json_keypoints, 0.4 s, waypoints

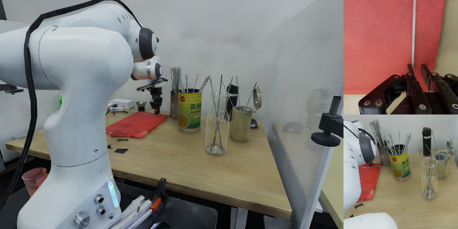R 740 261 40, 0 -2 -100, 100 8 0, 20. Camera -218 -335 386, 85 43 -31, 45 -89 0
{"arm": {"points": [739.2, 264.1, 159.7, 719.6, 259.7, 39.7, 759.7, 263.1, 39.7]}}

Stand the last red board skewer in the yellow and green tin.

{"arm": {"points": [735.0, 271.2, 142.7, 715.0, 268.5, 22.8, 754.5, 272.5, 22.7]}}
